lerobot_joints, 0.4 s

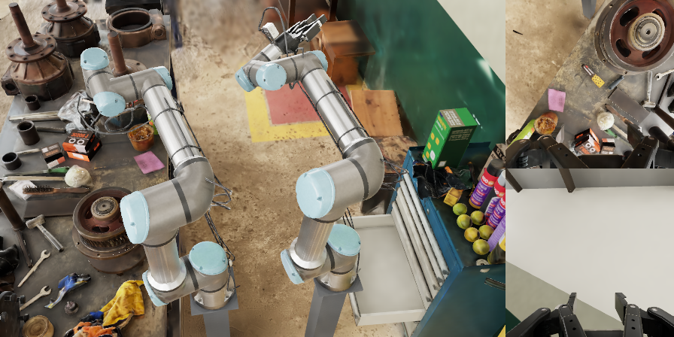R joints 105 -97 84 -50 155 -88, 485 -206 1403, 42 -83 37, -87 -25 43, 56. L joints 107 -97 85 -92 -86 -15, 427 514 1109, 21 14 -97, -55 84 0, 88. Camera -790 202 2138, 67 -10 -73, -15 -99 0
{"right_j1.pos": 104.9, "right_j2.pos": -97.0, "right_j3.pos": 84.0, "right_j4.pos": -49.7, "right_j5.pos": 154.9, "right_j6.pos": -87.5, "right_grip.pos": 64, "left_j1.pos": 107.4, "left_j2.pos": -96.7, "left_j3.pos": 84.7, "left_j4.pos": -92.3, "left_j5.pos": -86.0, "left_j6.pos": -15.1, "left_grip.pos": 100}

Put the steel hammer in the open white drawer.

{"right_j1.pos": 104.9, "right_j2.pos": -97.1, "right_j3.pos": 84.0, "right_j4.pos": -49.7, "right_j5.pos": 154.9, "right_j6.pos": -87.5, "right_grip.pos": 64, "left_j1.pos": 127.0, "left_j2.pos": -80.4, "left_j3.pos": 69.8, "left_j4.pos": -86.5, "left_j5.pos": -88.1, "left_j6.pos": -14.4, "left_grip.pos": 100}
